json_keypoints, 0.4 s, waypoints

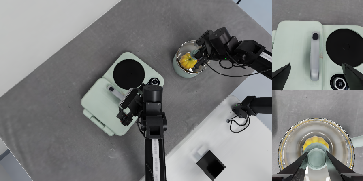R 344 -282 150, 45 2 -89, 6 -100 0, 30. L 386 86 190, 62 11 -78, 19 -98 1, 87. Camera 303 122 909, 12 -12 -99, -66 -75 0
{"right": {"points": [289.6, -284.7, 257.0, 342.5, -257.0, 150.0, 345.2, -306.6, 150.0]}, "left": {"points": [311.9, 73.3, 283.1, 396.1, 33.8, 190.4, 375.9, 138.9, 189.0]}}

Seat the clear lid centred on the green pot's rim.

{"right": {"points": [292.9, -284.9, 237.2, 346.2, -271.6, 130.0, 347.2, -291.6, 130.0]}, "left": {"points": [306.9, 74.3, 271.8, 383.6, 35.5, 172.3, 365.5, 141.5, 175.0]}}
